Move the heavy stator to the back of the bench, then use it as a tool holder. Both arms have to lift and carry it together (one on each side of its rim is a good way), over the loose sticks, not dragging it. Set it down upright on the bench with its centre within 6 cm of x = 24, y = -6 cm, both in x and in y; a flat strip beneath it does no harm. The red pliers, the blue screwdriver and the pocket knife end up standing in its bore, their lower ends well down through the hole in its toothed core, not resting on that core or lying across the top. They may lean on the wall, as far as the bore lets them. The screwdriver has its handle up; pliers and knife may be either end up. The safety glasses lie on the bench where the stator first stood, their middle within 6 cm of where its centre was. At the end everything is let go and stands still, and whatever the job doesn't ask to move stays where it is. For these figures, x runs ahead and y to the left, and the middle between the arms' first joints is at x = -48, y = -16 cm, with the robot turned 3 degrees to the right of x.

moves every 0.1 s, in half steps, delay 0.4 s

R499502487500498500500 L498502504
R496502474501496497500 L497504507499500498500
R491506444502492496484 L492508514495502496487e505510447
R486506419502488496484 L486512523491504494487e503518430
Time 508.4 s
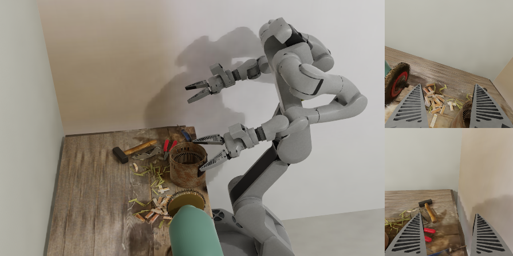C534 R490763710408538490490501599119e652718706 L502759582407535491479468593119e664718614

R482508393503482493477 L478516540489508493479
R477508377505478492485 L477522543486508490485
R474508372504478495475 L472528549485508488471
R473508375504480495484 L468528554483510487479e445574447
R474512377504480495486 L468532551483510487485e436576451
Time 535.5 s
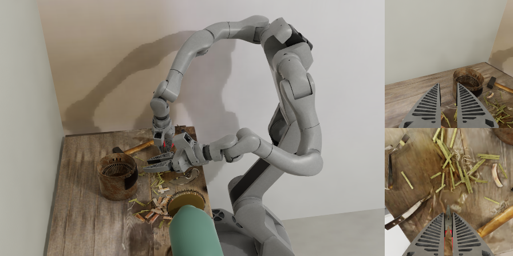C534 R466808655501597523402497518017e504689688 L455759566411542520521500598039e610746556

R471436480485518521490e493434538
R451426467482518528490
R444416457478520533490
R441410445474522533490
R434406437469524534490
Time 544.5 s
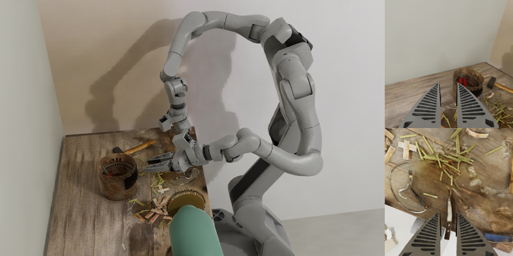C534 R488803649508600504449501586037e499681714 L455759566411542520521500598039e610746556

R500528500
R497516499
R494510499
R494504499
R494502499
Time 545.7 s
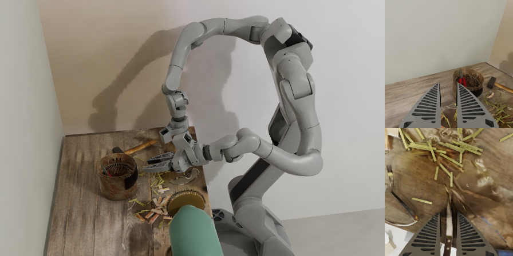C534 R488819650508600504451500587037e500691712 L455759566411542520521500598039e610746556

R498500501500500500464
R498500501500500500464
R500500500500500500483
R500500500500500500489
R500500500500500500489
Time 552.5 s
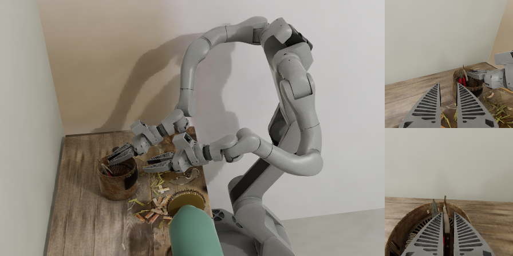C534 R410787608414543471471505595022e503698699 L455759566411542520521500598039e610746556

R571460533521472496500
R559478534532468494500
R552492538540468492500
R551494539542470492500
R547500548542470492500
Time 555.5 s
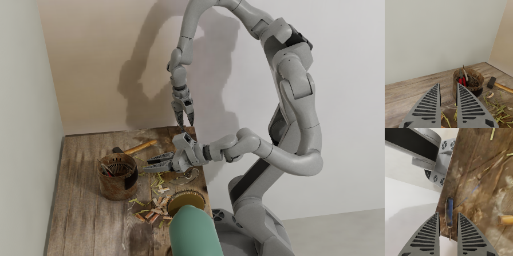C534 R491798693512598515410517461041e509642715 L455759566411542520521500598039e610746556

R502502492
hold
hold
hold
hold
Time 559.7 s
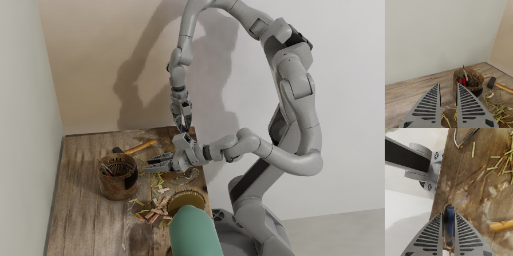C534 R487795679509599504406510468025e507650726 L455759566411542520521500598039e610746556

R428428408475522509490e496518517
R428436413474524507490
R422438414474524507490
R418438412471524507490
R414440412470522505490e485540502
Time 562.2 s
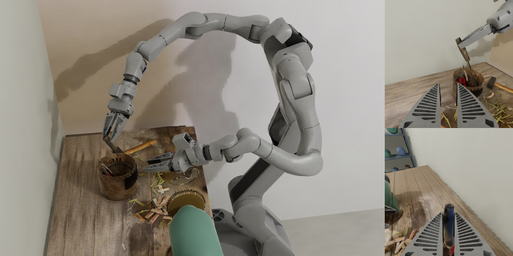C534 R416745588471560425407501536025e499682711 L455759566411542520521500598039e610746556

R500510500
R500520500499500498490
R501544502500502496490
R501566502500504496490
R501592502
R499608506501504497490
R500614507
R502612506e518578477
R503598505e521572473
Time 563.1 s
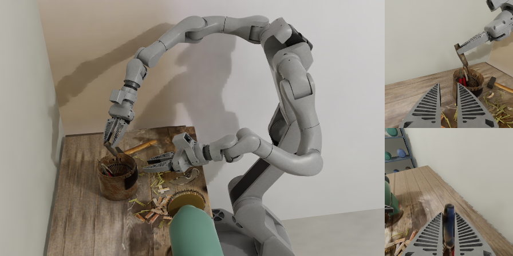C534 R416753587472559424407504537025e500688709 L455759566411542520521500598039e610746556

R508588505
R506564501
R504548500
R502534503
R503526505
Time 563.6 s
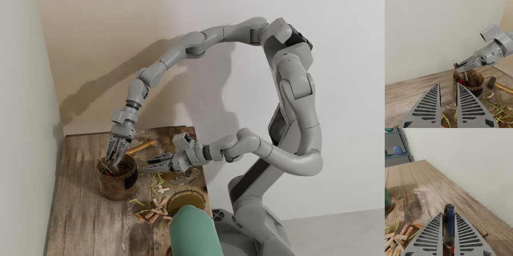C534 R416777587471559425408505539025e503703705 L455759566411542520521500598039e610746556

R502516506503498501514
R502512506503498501513
R500510504503500501512
R502510506
R502510506
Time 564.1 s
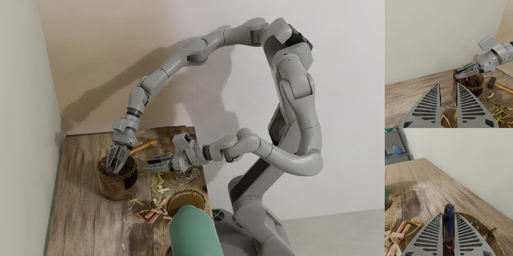C534 R416784587472559424408506539025e506709701 L455759566411542520521500598039e610746556

R502510506
R499508506
R499506506
R499504503
hold
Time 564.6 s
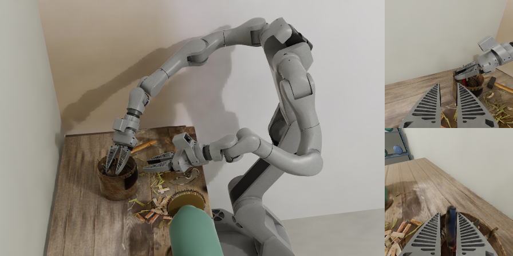C534 R416785587472559424408506539036e506710701 L455759566411542520521500598039e610746556

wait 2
R502494506
R503486512
R507460526500500500508
R510438539500500500508
R510420546498500501508
R507412548498502501505
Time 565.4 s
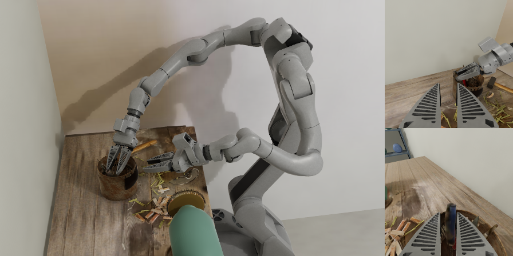C534 R417785588472560425408505539036e505708703 L455759566411542520521500598039e610746556

R503428531
R498444511e498482523
R497464499e499496506
R498488501
hold
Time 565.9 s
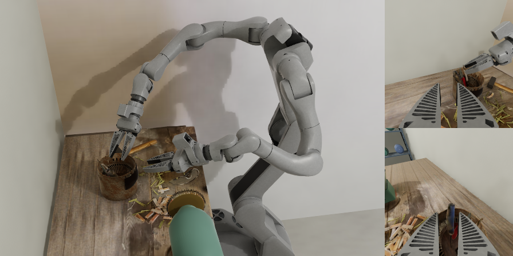C534 R421772597472560425408504538046e502698719 L455759566411542520521500598039e610746556

R501496497
R501496497
R501496497
R501496497
hold
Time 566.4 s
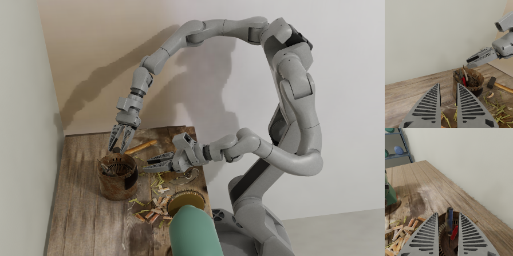C534 R420766598471560425408504539046e502696721 L455759566411542520521500598039e610746556

hold
hold
hold
hold
hold
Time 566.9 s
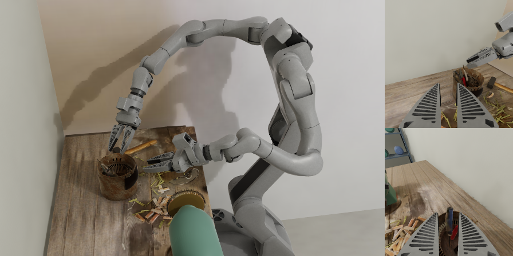C534 R420766598471560425408504539046e502696721 L455759566411542520521500598039e610746556

hold
hold
hold
hold
hold
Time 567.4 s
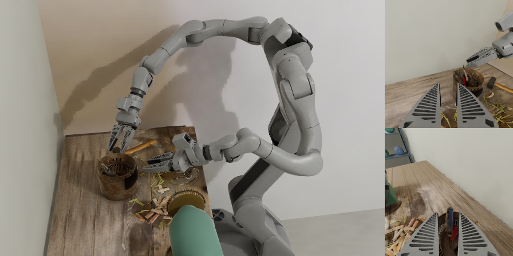C534 R420766598471560425408505539046e501696721 L455759566411542520521500598039e610746556

done
